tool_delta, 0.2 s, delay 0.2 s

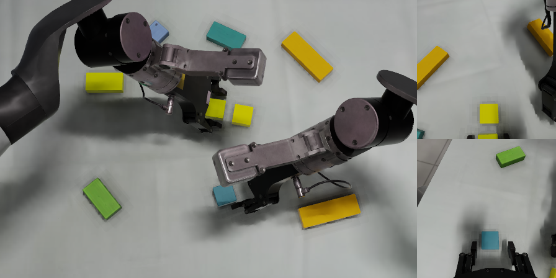R 29 824 132, -62 77 -17, -28 -1 96, 48. L -3 845 261, 50 86 -8, -16 0 -99, 48. Camera 865, -2 97 24, 100 2 0

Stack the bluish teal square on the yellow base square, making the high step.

R499497531501500501496 L501491469492496512501
